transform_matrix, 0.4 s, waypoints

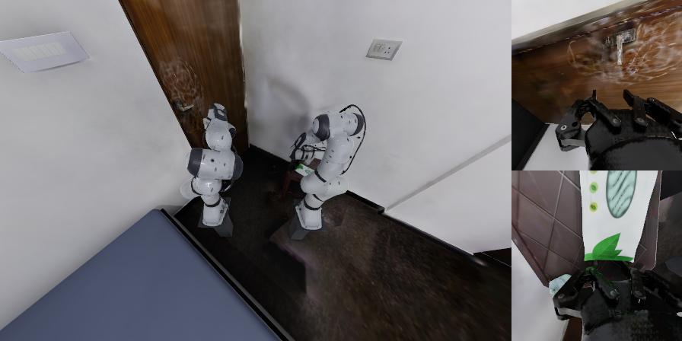R 405 -309 93, 3 5 -100, -80 60 0, 59. L 518 403 504, 76 62 -19, 24 0 97, 65. Camera -457 5 1114, 62 4 -79, 4 -100 -2
right matrix: -0.596 -0.802 0.032 0.405 -0.801 0.597 0.047 -0.309 -0.056 0.002 -0.998 0.093; gripper: 0.059
left matrix: -0.601 0.240 0.762 0.518 0.785 0.000 0.619 0.403 0.149 0.971 -0.189 0.504; gripper: 0.065

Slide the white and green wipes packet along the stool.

right matrix: -0.431 -0.902 0.020 0.364 -0.901 0.431 0.052 -0.312 -0.056 0.005 -0.998 0.092; gripper: 0.060
left matrix: -0.443 0.367 0.818 0.496 0.877 -0.013 0.481 0.359 0.187 0.930 -0.316 0.478; gripper: 0.066
